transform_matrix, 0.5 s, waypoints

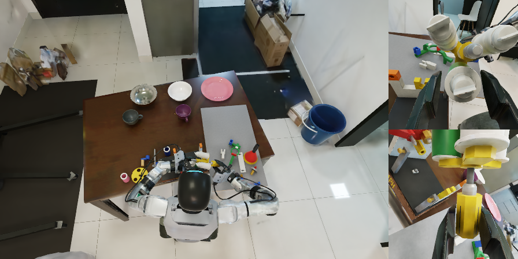R 274 -99 141, 68 71 -16, 58 -40 71, 27. L 253 -5 172, 22 -97 -10, -97 -23 12, 51. Camera -181 -16 1235, 51 3 -86, 7 -100 0
right matrix: -0.444 0.582 0.681 0.274 0.576 -0.396 0.715 -0.099 0.686 0.710 -0.159 0.141; gripper: 0.027
left matrix: 0.136 -0.967 0.215 0.253 -0.068 -0.226 -0.972 -0.005 0.988 0.117 -0.097 0.172; gripper: 0.051

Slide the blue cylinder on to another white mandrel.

right matrix: -0.439 0.583 0.684 0.275 0.582 -0.396 0.710 -0.100 0.684 0.710 -0.165 0.140; gripper: 0.016
left matrix: 0.143 -0.962 0.235 0.253 -0.089 -0.249 -0.964 0.027 0.986 0.117 -0.121 0.174; gripper: 0.058
